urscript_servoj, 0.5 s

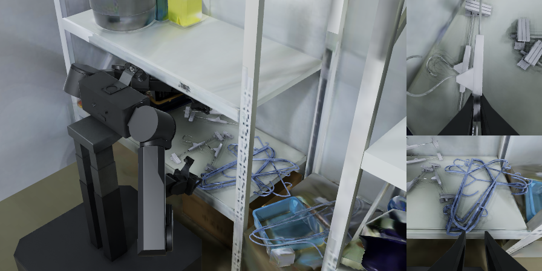R joints 40 35 34 -134 -7 -46 14, 194 -213 112, 91 2 -41, 2 -100 0, 23. L joints 60 -27 -73 66 49 -16 -49, 588 126 84, 42 -27 -87, -80 -55 -22, 7. Camera -833 -1286 1410, 57 57 -59, 71 -70 0
servoj([0.7008, 0.6090, 0.5977, -2.3445, -0.1250, -0.8088, 0.2504]) # right
rq_move(196) # right
servoj([1.0410, -0.4727, -1.2786, 1.1441, 0.8483, -0.2854, -0.8527]) # left
rq_move(236) # left

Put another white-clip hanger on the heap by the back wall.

rq_move(194) # right
servoj([1.1513, -0.4404, -1.4167, 0.8416, 0.6047, -0.6207, -0.4830]) # left
rq_move(255) # left
